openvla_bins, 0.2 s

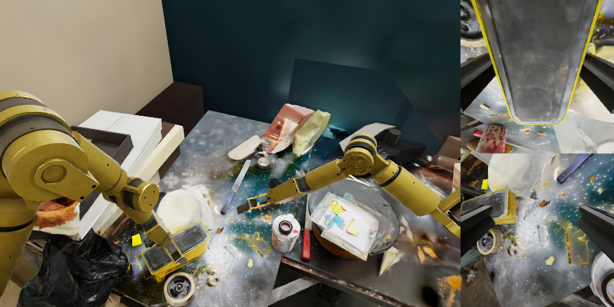R 60 177 857, -61 43 67, 74 1 67, 91. L -173 311 872, 21 63 75, -57 -55 62, 86. Camera 879, 0 -75 -66

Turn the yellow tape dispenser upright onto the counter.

128 128 128 128 128 128 255 128 125 125 128 128 128 169
